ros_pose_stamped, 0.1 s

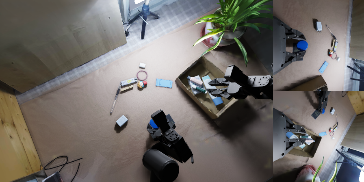R 396 -168 142, 38 32 -87, 64 -77 0, 24. L 373 108 46, 47 5 -88, 10 -99 0, 51. Camera 365 207 994, 18 -10 -98, -46 -89 0
right_pose: {position: {x: 0.3964, y: -0.1676, z: 0.1417}, orientation: {x: -0.909, y: -0.327, z: -0.243, w: 0.088}}
right_gripper: {position: 0.0243}
left_pose: {position: {x: 0.3734, y: 0.1076, z: 0.0463}, orientation: {x: -0.968, y: -0.050, z: -0.245, w: 0.012}}
left_gripper: {position: 0.0509}

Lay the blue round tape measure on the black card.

right_pose: {position: {x: 0.3965, y: -0.1675, z: 0.1416}, orientation: {x: -0.909, y: -0.327, z: -0.243, w: 0.089}}
right_gripper: {position: 0.0246}
left_pose: {position: {x: 0.3532, y: 0.0955, z: 0.0307}, orientation: {x: -0.969, y: -0.043, z: -0.244, w: 0.008}}
left_gripper: {position: 0.0382}
